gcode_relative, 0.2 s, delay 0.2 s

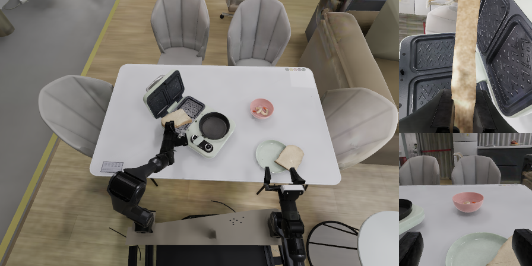R 184 -282 178, 100 4 -3, 4 -100 -1, 83. L 409 193 156, 95 -2 -31, -31 -3 -95, 10. Camera -102 28 1035, 47 3 -88, 3 -100 -2

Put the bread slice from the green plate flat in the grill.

T2 G91 G1 X15.0 Y-0.2 Z-14.1 A0.7 B1.6 C-0.2 S4.6
